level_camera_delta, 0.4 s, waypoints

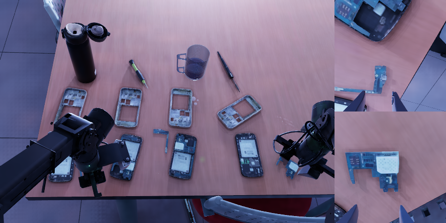R 400 817 324, 0 100 -1, 79 0 -61, 38. L -146 819 290, -1 100 -2, 33 -1 -94, 27. Camera 868, 5 86 51, 100 -6 0

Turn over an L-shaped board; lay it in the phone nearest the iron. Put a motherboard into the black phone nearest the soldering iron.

R507499501500501500499 L500500500500500500501
